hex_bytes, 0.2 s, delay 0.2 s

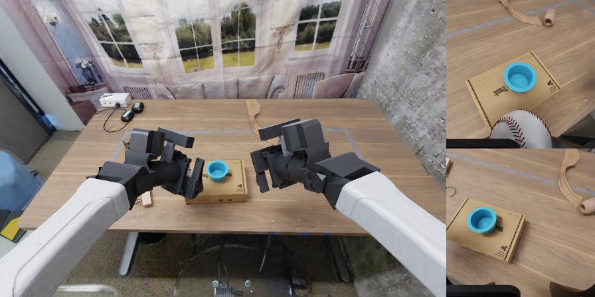R 122 475 329, -27 70 67, 93 0 37, 74. L -105 500 327, 45 68 58, 85 -12 -51, 71. Camera 670, -1 73 68, 100 2 0

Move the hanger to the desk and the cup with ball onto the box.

7FD7FD7FF80080080000780682482E83380784D309
